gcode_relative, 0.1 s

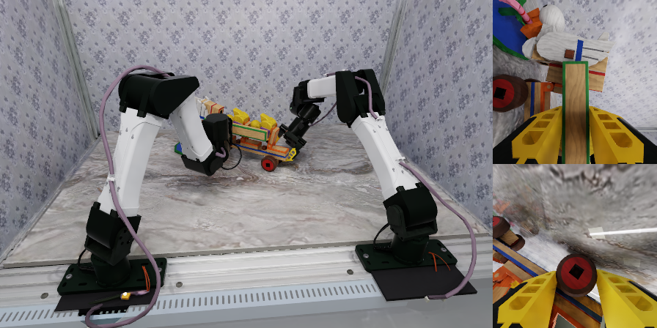R 438 -105 36, -21 63 -75, -48 -74 -48, 51. L 466 77 128, 100 -7 1, -1 -1 100, 31. Camera -441 78 510, 86 -8 -50, -9 -100 0

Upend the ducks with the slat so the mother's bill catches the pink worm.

T1 G91 G1 X-0.5 Y-0.1 Z-0.2 A0.0 B0.0 C0.0 S10.5
T2 G91 G1 X-0.7 Y-0.9 Z0.1 A-0.1 B-0.2 C-0.3 S50.0
